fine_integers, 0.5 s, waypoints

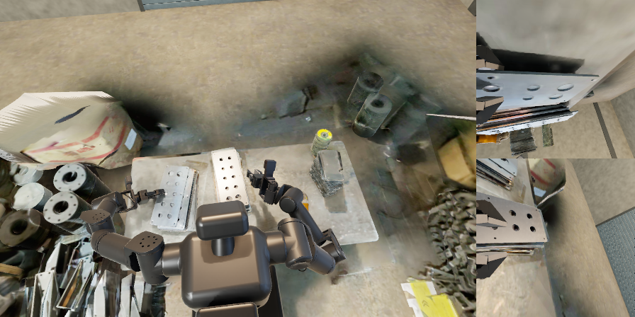R 440 -152 186, 80 29 -53, 9 -93 -37, 33. L 444 343 44, 33 -85 -41, -9 -46 88, 35. Camera -185 -43 1363, 52 -3 -85, -10 -99 -2
44005,-15199,18589,-24577,1254,-12551,3327,44414,34291,4413,20141,1195,4045,3524

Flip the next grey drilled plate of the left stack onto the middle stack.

44025,-15184,18595,-24576,1256,-12551,3393,44140,33726,8774,20137,1192,4009,888
